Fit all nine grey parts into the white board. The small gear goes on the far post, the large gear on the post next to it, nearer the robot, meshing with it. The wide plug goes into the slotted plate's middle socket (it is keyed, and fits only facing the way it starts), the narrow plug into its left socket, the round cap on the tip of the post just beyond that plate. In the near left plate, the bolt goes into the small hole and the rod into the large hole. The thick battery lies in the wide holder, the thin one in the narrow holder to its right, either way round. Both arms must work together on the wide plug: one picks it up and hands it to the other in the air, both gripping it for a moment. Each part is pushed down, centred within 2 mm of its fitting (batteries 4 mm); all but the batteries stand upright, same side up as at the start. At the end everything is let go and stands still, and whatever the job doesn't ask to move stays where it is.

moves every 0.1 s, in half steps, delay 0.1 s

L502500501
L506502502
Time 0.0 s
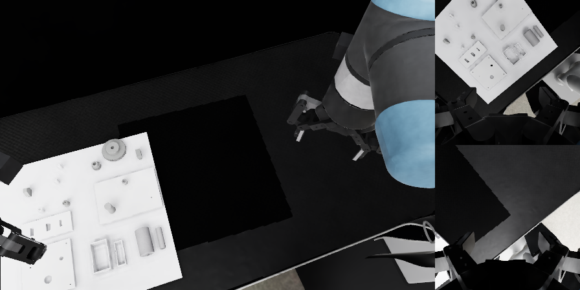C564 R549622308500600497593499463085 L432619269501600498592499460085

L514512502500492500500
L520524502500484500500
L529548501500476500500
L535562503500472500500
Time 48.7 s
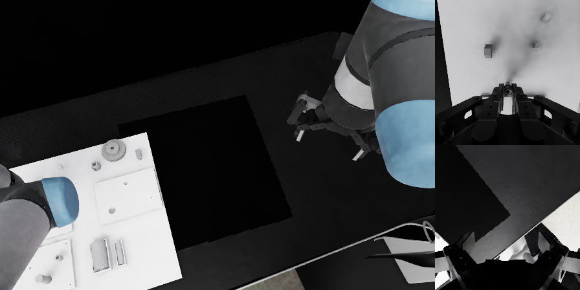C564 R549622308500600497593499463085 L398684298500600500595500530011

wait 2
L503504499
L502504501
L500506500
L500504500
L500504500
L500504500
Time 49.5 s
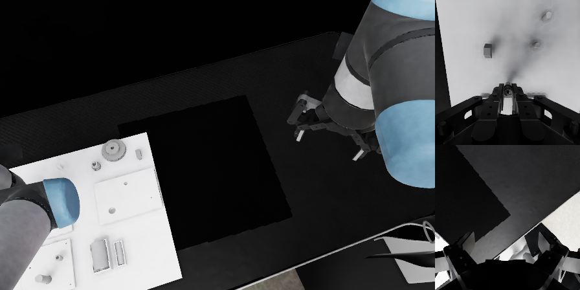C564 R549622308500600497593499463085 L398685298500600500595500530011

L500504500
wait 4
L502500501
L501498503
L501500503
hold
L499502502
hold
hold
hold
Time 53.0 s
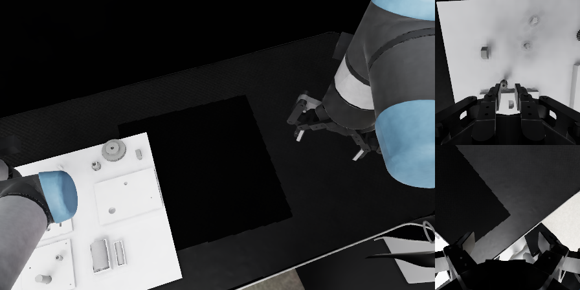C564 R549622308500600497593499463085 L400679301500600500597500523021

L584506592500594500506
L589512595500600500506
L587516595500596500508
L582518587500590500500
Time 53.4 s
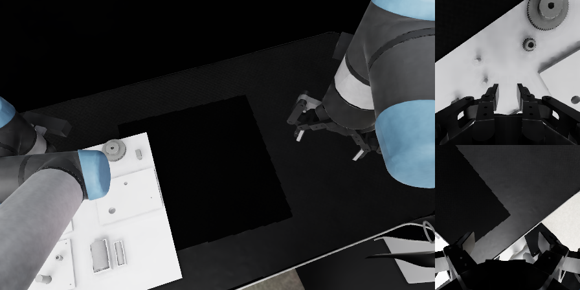C564 R549622308500600497593499463085 L415681316500600499595500467026

L560512563500564500500
L541508542500544500500
L517502520500518500500
L507502511500508500500
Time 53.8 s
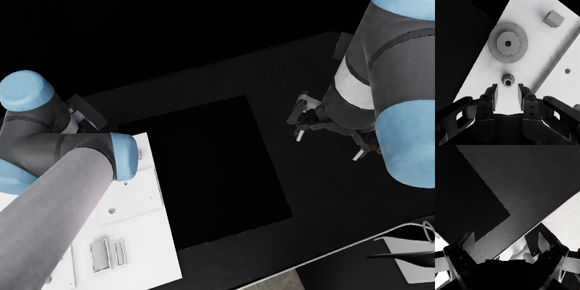C564 R549622308500600497593499463085 L425683327500600499575499434029

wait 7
L503510499
L504520499
L503524499
L500522500
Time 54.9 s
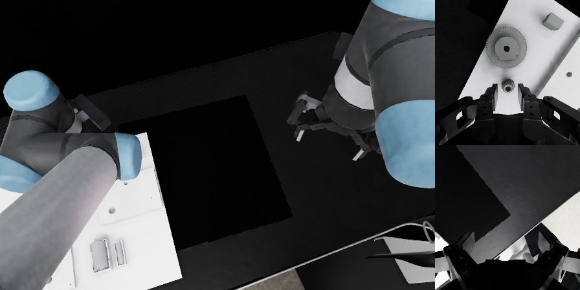C564 R549622308500600497593499463085 L426685328500600499574499433029

L501514498
L501510498
L499504496
L499504497
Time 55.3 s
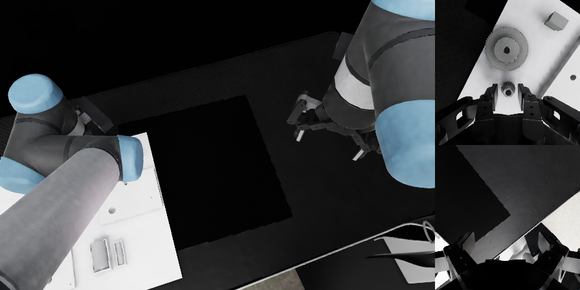C564 R549622308500600497593499463085 L426687328500600500574499433029

hold
hold
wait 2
L499500497502500501471
L499498497502500501471
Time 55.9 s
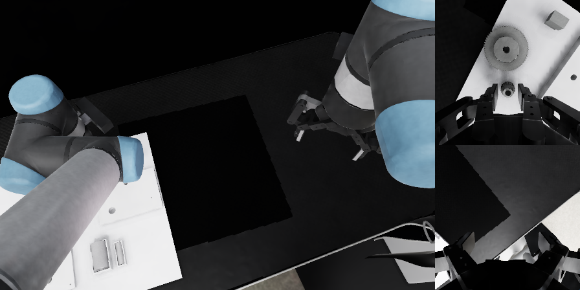C564 R549622308500600497593499463085 L426688328500600499574499433029

L500498500500500500472
L499498502500500500485
L499498502500500500486
L500500500500500500486
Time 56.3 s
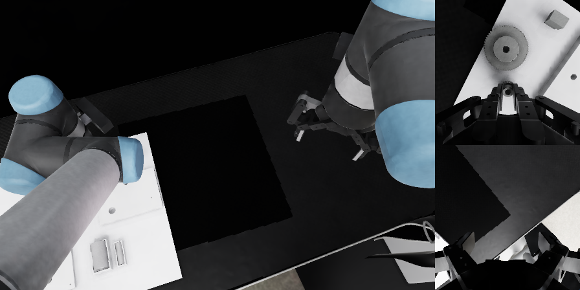C564 R549622308500600497593499463085 L426688328500600500574500433014

L500498500500500500486
hold
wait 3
L500482500
L500464500
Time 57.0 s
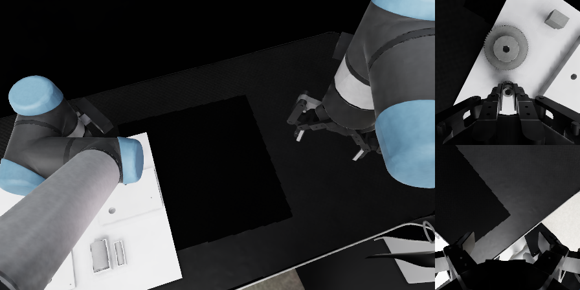C564 R549622308500600497593499463085 L426688328500600500574500433014

L485438501
L468424500
L433442500
L408472498
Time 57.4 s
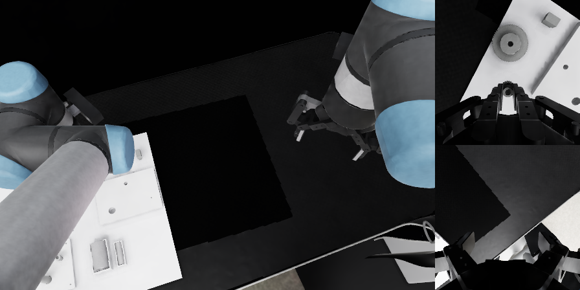C564 R549622308500600497593499463085 L422677327500600499574500433014

L399514500
L408536498
L442542498
L469534499
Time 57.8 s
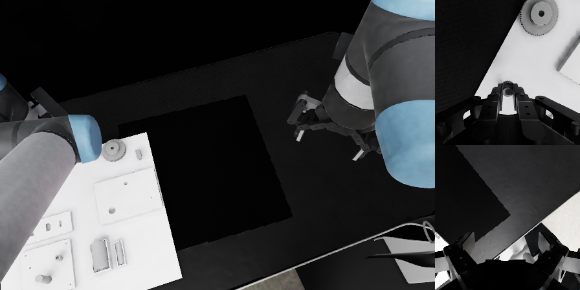C564 R549622308500600497593499463085 L407678327500600500574500433014

L493518502
L496512499
L499506497
L499506497
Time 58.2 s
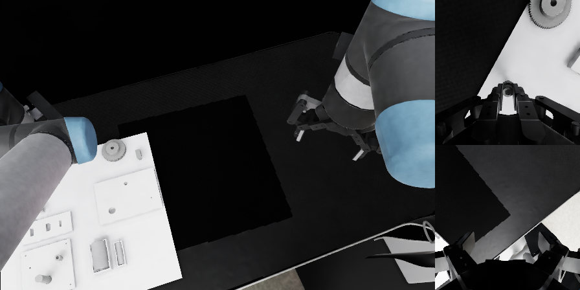C564 R549622308500600497593499463085 L403681327500600500574500433014

L500506500
L500506500
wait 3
L500502500
L499502497
L499504497
L499506497
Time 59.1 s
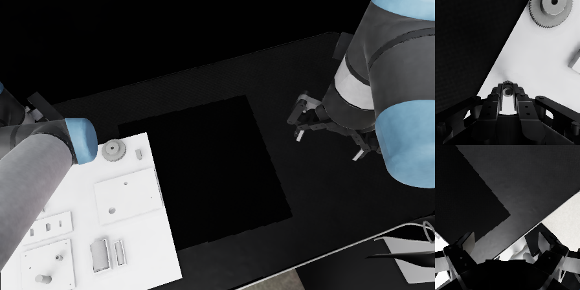C564 R549622308500600497593499463085 L403682327500600500574500433014

L500506500
L501506498
L501506498
L501506498
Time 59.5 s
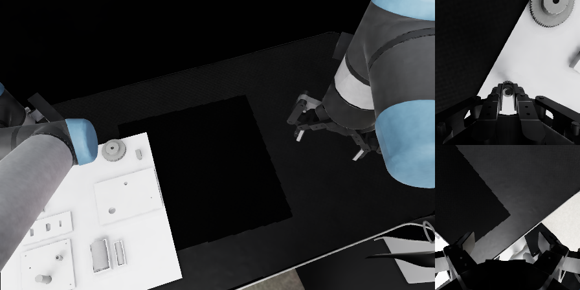C564 R549622308500600497593499463085 L403683327500600500574500433014

L501506498
L501504498
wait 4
L500504500
L500506500
L500510500
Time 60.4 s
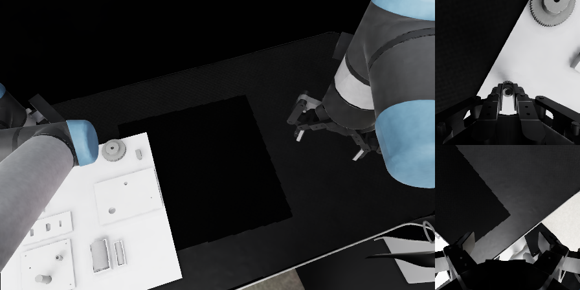C564 R549622308500600497593499463085 L403684327500600500574500433014

L500514500
L500514500
L500514500
L500512500
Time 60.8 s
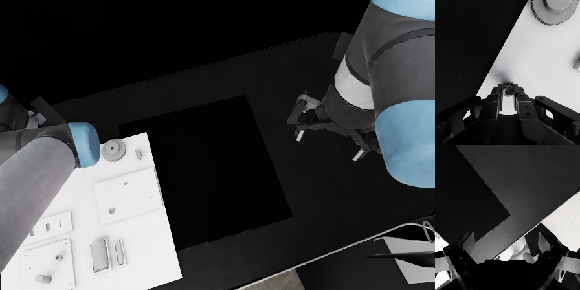C564 R549622308500600497593499463085 L403686327500600500574500433014

L500510500
L500506500
hold
hold
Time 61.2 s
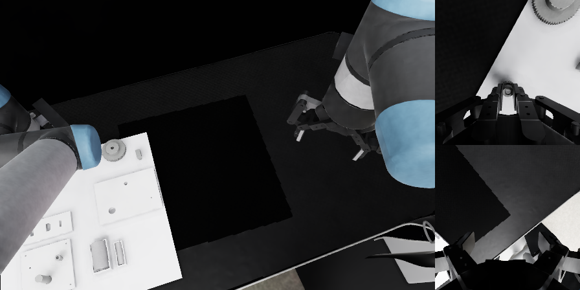C564 R549622308500600497593499463085 L403688327500600500574500433014

hold
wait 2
L500500500500500500514
L500500500500500500510
L500500500500500500510
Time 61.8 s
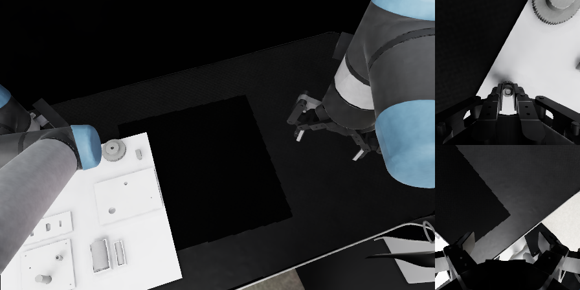C564 R549622308500600497593499463085 L403688327500600500574500433017

hold
L500484500
L500466500
L518444508
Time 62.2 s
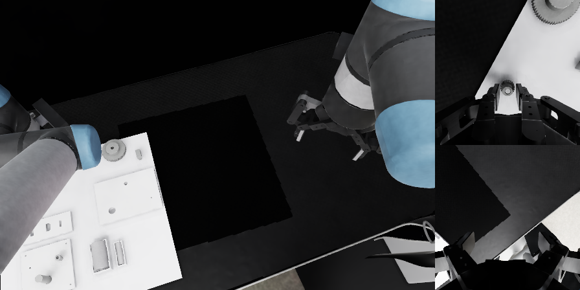C564 R549622308500600497593499463085 L403688327500600500574500433024

L534434517
L578454533502500501511
L608480545502500501511
L630510552502500501521
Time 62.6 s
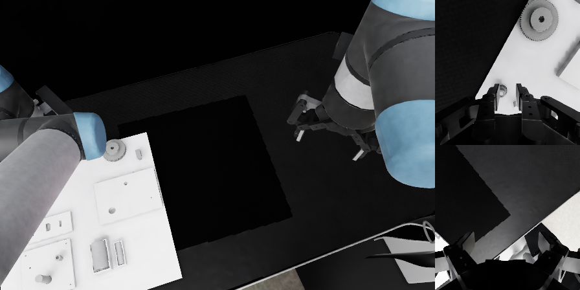C564 R549622308500600497593499463085 L412679330500600499574499433029

L630522552500500500512
L601524540500502500510
L573520529
L533508515
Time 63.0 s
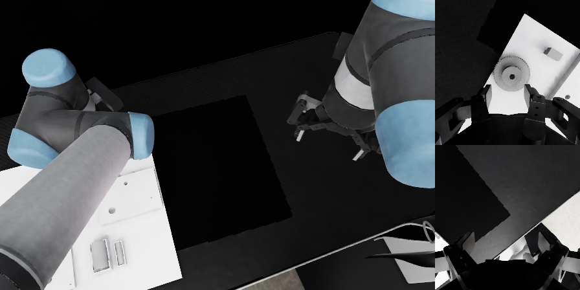C564 R549622308500600497593499463085 L432683337500600499574499433045

L516502509
L503496505
L503496505
L503496505
L501498503
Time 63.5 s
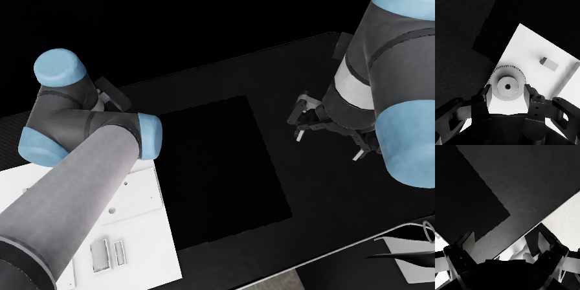C564 R549622308500600497593499463085 L435684339500600499574500432045

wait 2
L502508501
L502520501
L502524501
L501524498
L501516498
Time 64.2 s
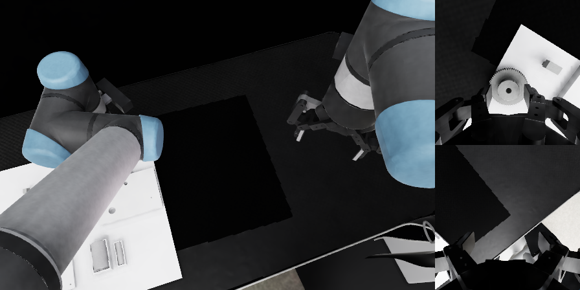C564 R549622308500600497593499463085 L435686339500600500574500432045

L501512496
L501506496
L501504496
L499504497
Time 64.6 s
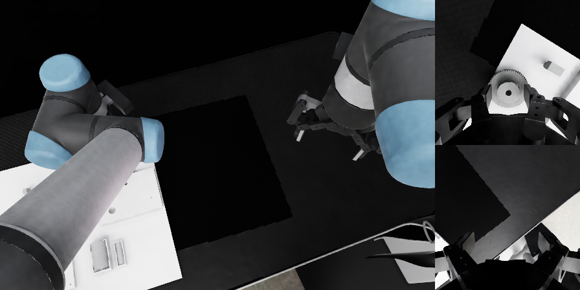C564 R549622308500600497593499463085 L436688339500600500574500432045

L499504497
hold
hold
hold
L500500500500500500460
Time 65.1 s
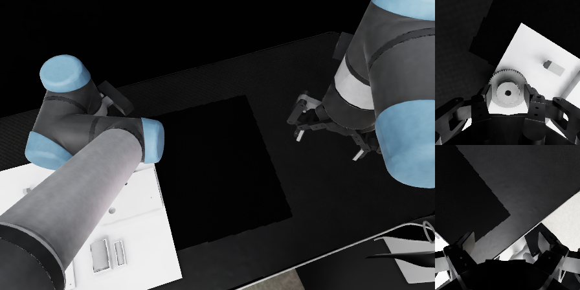C564 R549622308500600497593499463085 L436688339500600499574500432045

L500500500500500500460
L500500500500500500460
L500500500500500500469
L500500500500500500469
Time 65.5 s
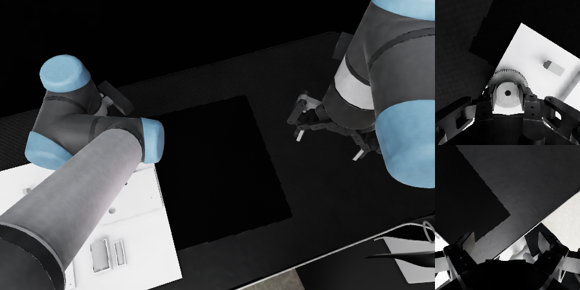C564 R549622308500600497593499463085 L436688339500600499574500432031

L500500500500500500469
L500482500
L500464500
L483432488
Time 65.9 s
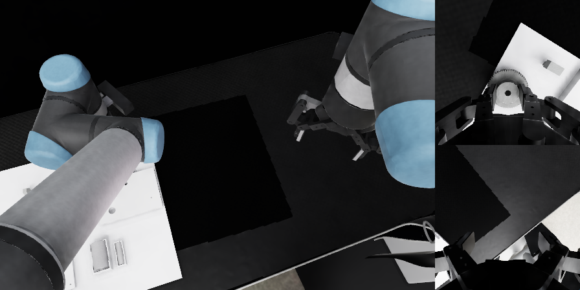C564 R549622308500600497593499463085 L436688339500600499574500432031

L465414478
L423422450
L394446431
L372486415
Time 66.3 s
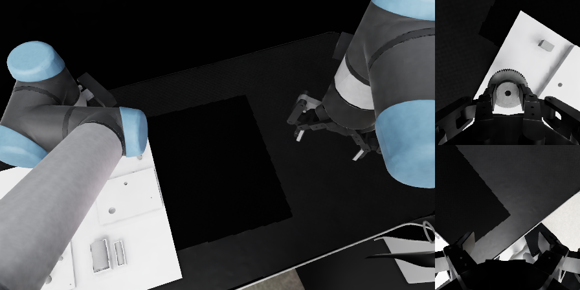C564 R549622308500600497593499463085 L427675333500600499574499432031

L372510415
L399532434
L430538455
L469534480
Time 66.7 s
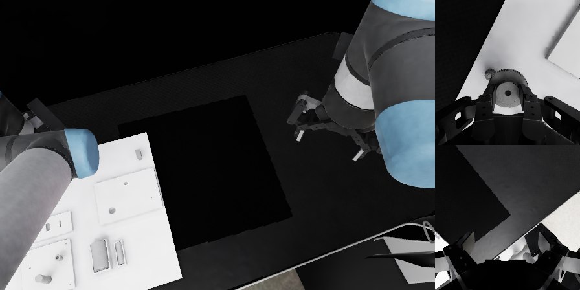C564 R549622308500600497593499463085 L406678319500600499574499432031

L486526491
L498510499
L498504499
hold
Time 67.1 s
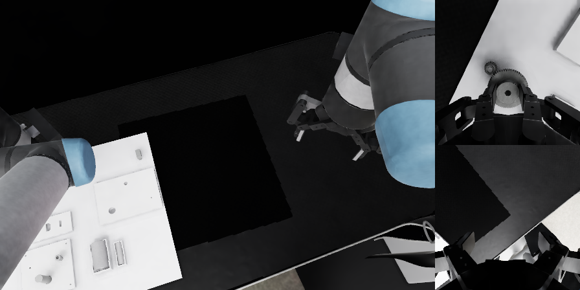C564 R549622308500600497593499463085 L404682317500600499574500432031

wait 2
L498500499
L498502499
hold
L500504500
L500504500
L500506500
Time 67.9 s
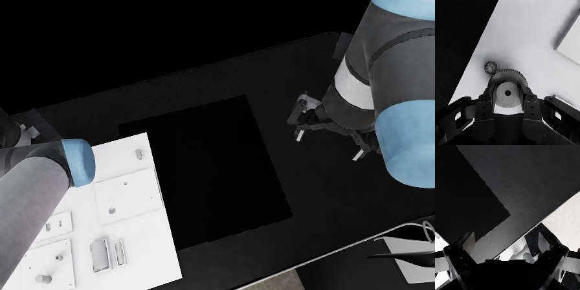C564 R549622308500600497593499463085 L404683317500600500574500432031

L500506500
L500506500
L500506500
L500506500
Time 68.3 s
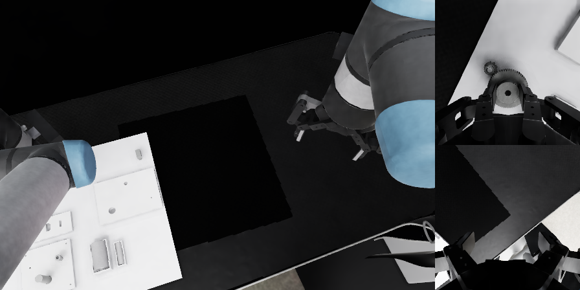C564 R549622308500600497593499463085 L404683317500600500574500432031

hold
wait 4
L500504500
L500506500
L500508500
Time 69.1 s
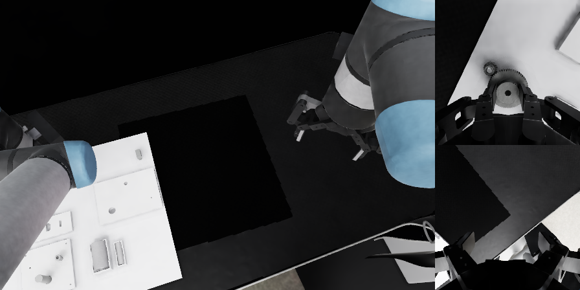C564 R549622308500600497593499463085 L404684317500600500574500432031

L500506500
L500506500
hold
L500504500
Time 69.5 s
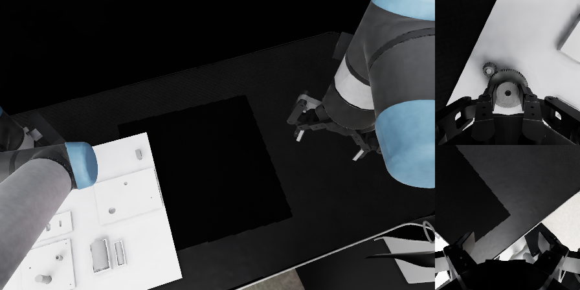C564 R549622308500600497593499463085 L404686317500600500574500432031

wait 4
L500504500
L500508500
L500510500
L500510500
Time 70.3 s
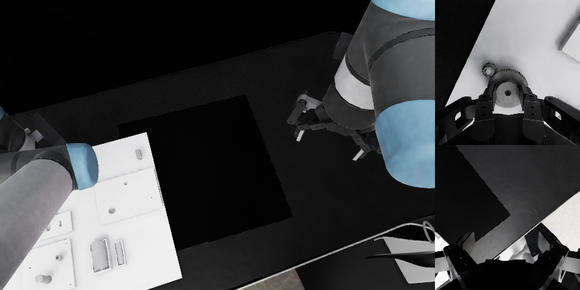C564 R549622308500600497593499463085 L404687317500600499574500432031

L500508500
L500506500
hold
hold
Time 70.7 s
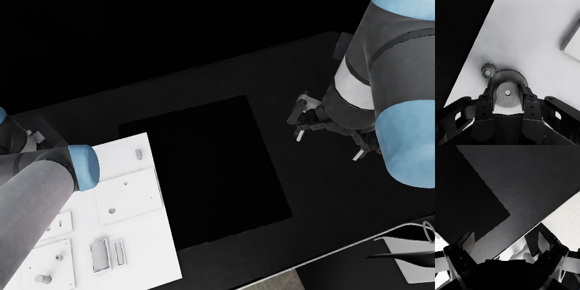C564 R549622308500600497593499463085 L404688317500600499574500432031

hold
hold
R491500501 L500500500500502500514
R484500503 L500500500500502500509
R462506509506494500500 L500500500500502500509
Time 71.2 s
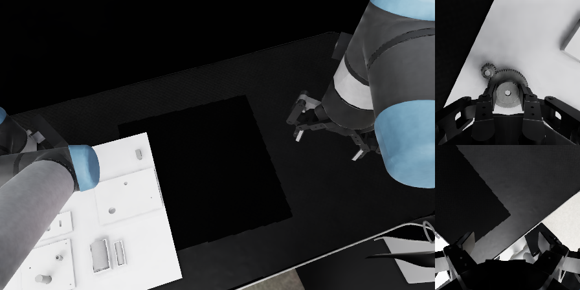C564 R548622308500600497593499463085 L404688317500600499573500432033

R445512514513490500500 L500500500500500500506
R416528521521482500500 L500482500
R400540525525480500500 L500466500
R373562529532474500500 L490444497500486500500
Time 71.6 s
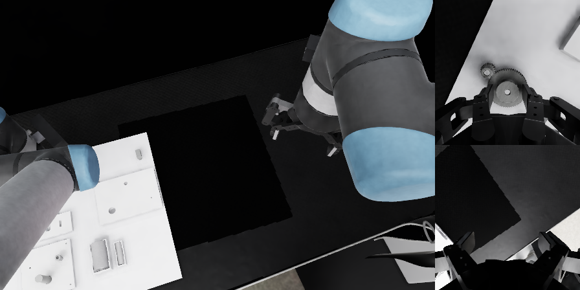C564 R537625311500600506595502470085 L404687317500600499573499432040

R358576531536472499500 L483434495502474501500
R345594533538468499488 L461452485502434501491
R342602534540466498488 L445478481502406501491
R340608535540466498477 L433504474502384501482
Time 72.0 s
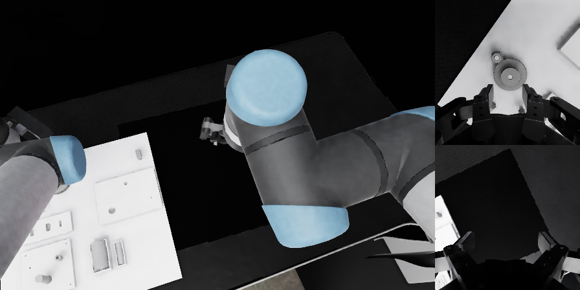C564 R511638318497596529599506489079 L399679315500600499588500453036

R340608533540466498488 L434514475502386501490
R343608532538468499478 L450518480502412501491
R347608531538468499488 L464516487500438500500
R363600528534472498477 L483506493500472500500
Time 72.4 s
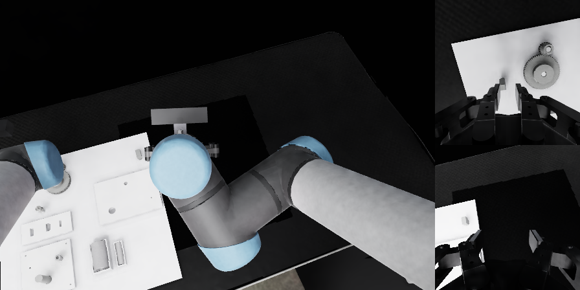C564 R481658325489585552599506512057 L389681310500600500599500516022

R379590525530474499487 L492502498500488500500
R404570520523480499488
R421560517519484500500
R448538511513490500500
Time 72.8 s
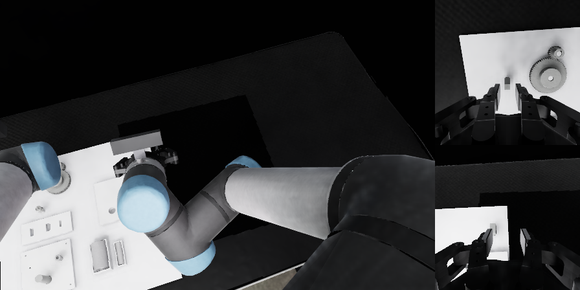C564 R462672329481575563596502526039 L388682310500600499597500525022

R465526506509494499500
R483510501
R491504501
hold
